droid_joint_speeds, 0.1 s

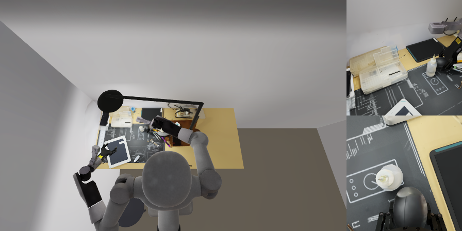R joints 65 -4 -87 -57 57 54 9, 442 177 31, 15 39 -91, 93 -37 0, 49. L joints 52 25 -58 -118 -24 24 -60, 258 436 174, 75 -31 -58, -40 -92 -2, 69. Camera 79 -25 1312, 35 -2 -94, -2 -100 1

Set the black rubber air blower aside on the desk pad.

[0.00, 0.27, 0.19, -0.56, 0.15, 0.31, -0.29, 0.33, 0.00, 0.00, 0.00, 0.00, 0.00, 0.00, 0.00, 0.00]
